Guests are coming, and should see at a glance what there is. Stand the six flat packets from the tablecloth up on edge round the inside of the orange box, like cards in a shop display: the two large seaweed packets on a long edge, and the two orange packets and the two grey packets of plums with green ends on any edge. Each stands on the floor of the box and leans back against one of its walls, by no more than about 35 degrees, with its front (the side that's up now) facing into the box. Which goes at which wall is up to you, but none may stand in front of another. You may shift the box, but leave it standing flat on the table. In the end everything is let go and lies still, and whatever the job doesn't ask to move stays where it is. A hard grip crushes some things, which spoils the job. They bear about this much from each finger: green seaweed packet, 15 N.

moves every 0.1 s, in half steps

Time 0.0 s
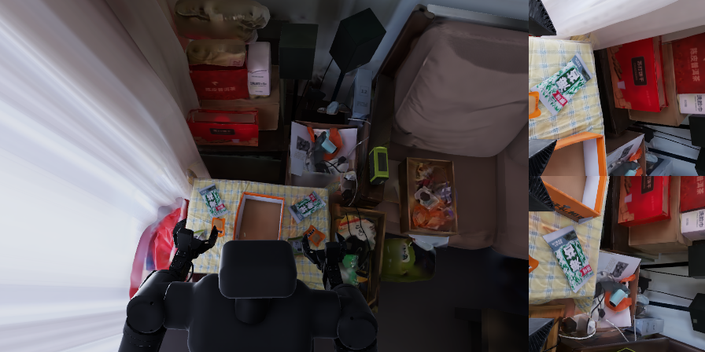C571 R555813306494558582600501506108e562741174 L443812316518556581597502478108e414743187

R491512493496500500480
R482524486494498499480
R465550472488496497484e537504510
R449572459482496498493e546510517
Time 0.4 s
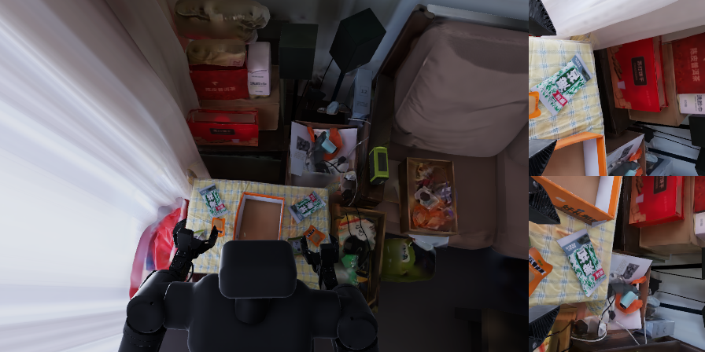C571 R551820301495563577600500507088e564742175 L443812316518556581597502478108e414743187

R432588451476492499500
R428592448476492499500
R441576458482494498500
R452562467484496500500e515524523
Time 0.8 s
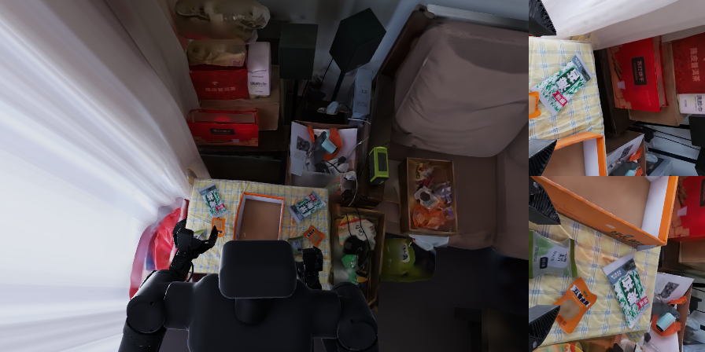C571 R538837291493575566599500511088e565746178 L443812316518556581597502478108e414743187

R472534483490498499500e527518521
R483514494
R492504499
R498502498
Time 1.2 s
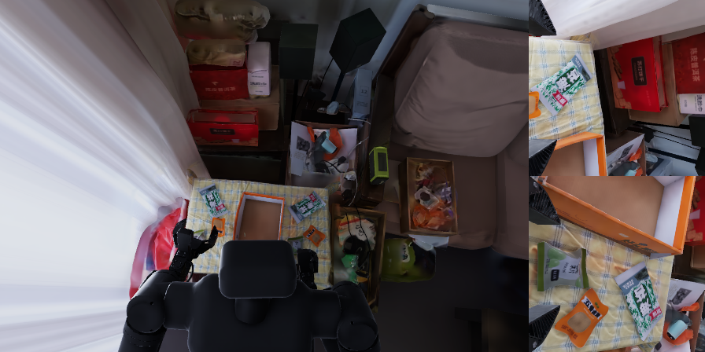C571 R536841290493577564599500512088e568748181 L443812316518556581597502478108e414743187

hold
hold
R501508506 L506498501498504498460
R499514508 L513496505496508496460
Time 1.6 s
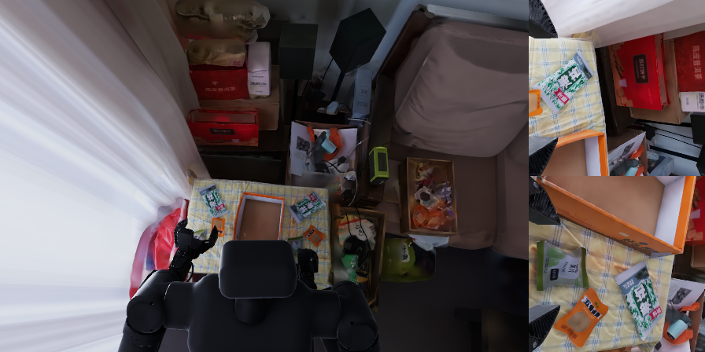C571 R536842290493577564599499512088e568749181 L444812315520557580597501476098e412743188

R498526514 L525490511493516493460
R494536521e511528531 L534486516491522491460e446516542
R497538525e514532535 L539480522489528489471e440524557
R497534527502500500500 L545478523487532489482
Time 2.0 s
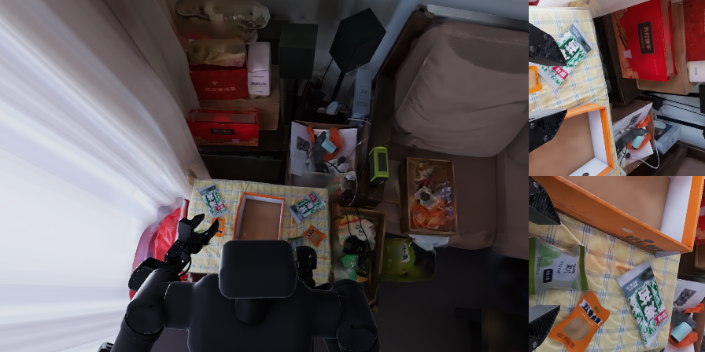C571 R536849294493577564599499512088e569754186 L452811317538562569591489460050e404747197

R496524521 L545476525489530489491
R495516513 L545476527489530489500
R497508508500500502460e518508516 L543478525487530489500
R496502504500500500460e524504515 L544476529487530487500
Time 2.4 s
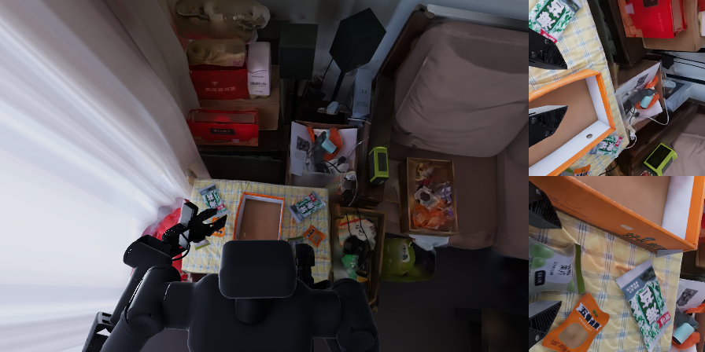C571 R535851296493576564599500511071e569756189 L463807320558565550578475443044e396755213

R500500502500498498460 L544478529489530487500
R496500500500500502475 L543480527489530487500
R498498500500500502487 L545482523487530489500
R498494498500500500488 L543482523487528489500
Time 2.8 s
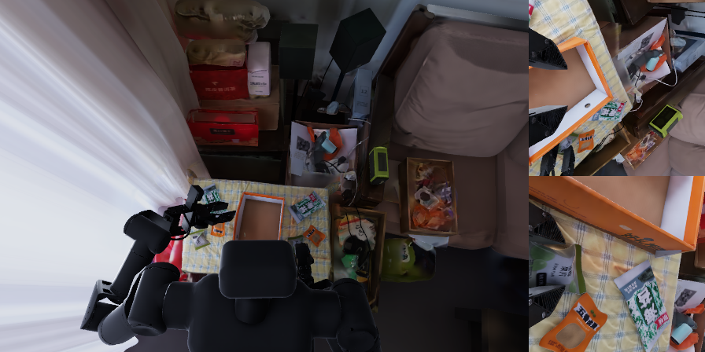C571 R535851297493576564599500511048e571756190 L472804323573562529561461431044e392760233

R500472498500500500488 L534484520491522491500
R500454498500500500489e523484493 L522490516493516495500
R502428500e527478489 L513494507496508496500
R498412500 L505498506
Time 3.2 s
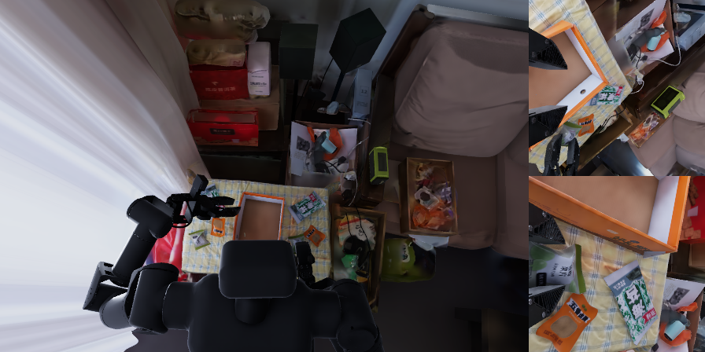C571 R535840296493577564599499511048e574753188 L476802326577561520553456427044e391760244

R500414500
R502424500
R502450498
R500470500
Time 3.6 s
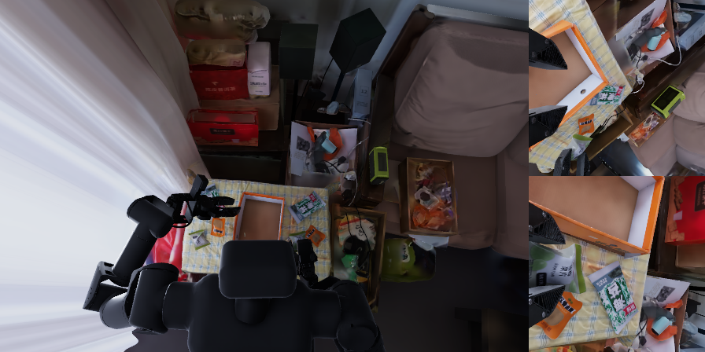C571 R535827297493576564599500511048e576750186 L476802326577561519553456427044e391760245

R500490498
R500496500
hold
hold
R494494505504494500490 L502498500500502500500
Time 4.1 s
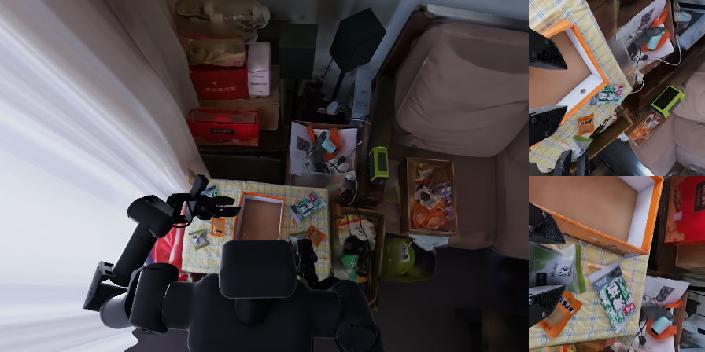C571 R535826297493576565599499512048e577750186 L477802326577560519552456427044e391760245

R487492513510488499490 L504498502498504498500
R471486527524476495490 L506498503498506498500
R458480537533466492490 L509498505498508498500
R446478542537456492490 L513496505496510496500
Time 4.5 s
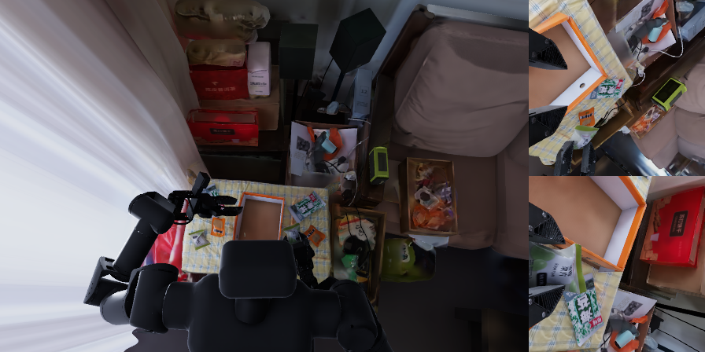C571 R528822303482563576595492530048e585749191 L479801326580559514548453426044e391760249

R441476549543452491490 L513494507496510496500
R443474551545452489490 L513494509496510496500
R443476549543452489490 L513494509496512496500
R446474554545452489490 L513496509496512496500
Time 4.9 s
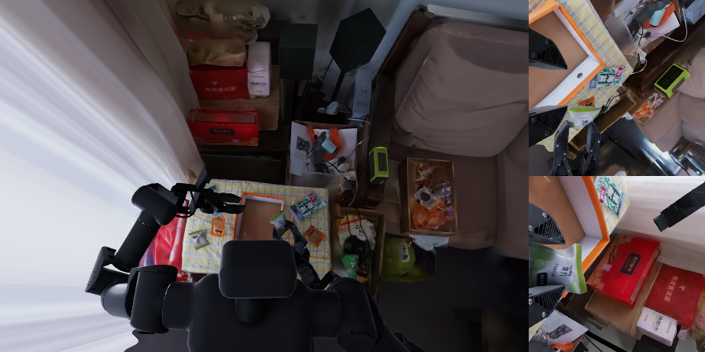C571 R516816314457538582579471555048e594752203 L482800327582556505540448424044e392759256

R446474556545452489490 L513496509496510496500
R450474554543454489490 L513494509496510496500
R452474554543458491490 L513494509496510498500
R459480549537464492490 L511496509496510498500
